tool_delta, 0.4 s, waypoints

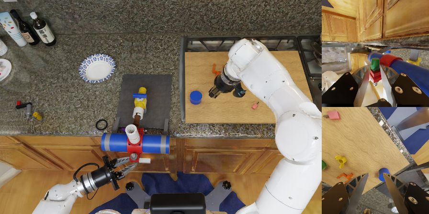R 173 881 552, -17 97 19, -73 0 -68, 37. L -176 983 296, 90 1 43, -43 2 90, 24. Camera 1031, -6 87 49, 100 7 0

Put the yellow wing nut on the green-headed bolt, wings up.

R520366531501499499499 L500500500500500500476
